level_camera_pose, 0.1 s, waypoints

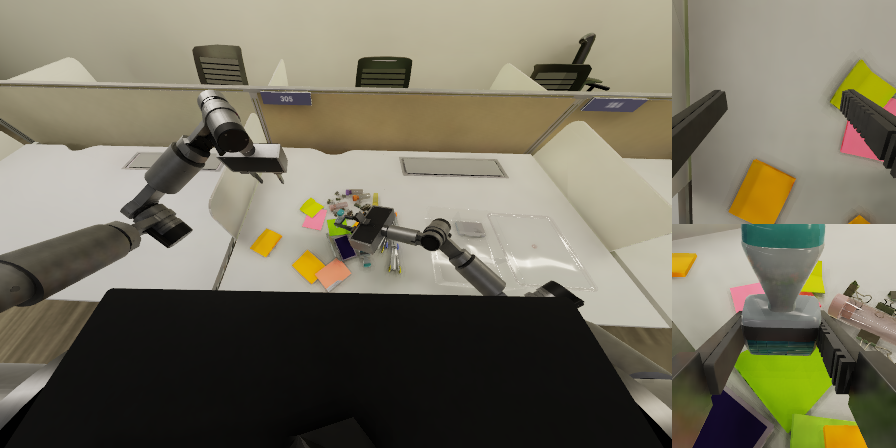R 17 570 379, -75 43 50, 55 0 83, 37. L -222 466 475, 1 94 33, 100 0 -2, 68. Base. Head 0 58. Camera 637, 0 84 54, 100 0 0
R504642345425543550555500583037 L444617369501594533600500498068 B500500500 E500500

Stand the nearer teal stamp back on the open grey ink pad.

R506643340424543549554499584026 L444617369501594533600500499068 B499500500 E500499
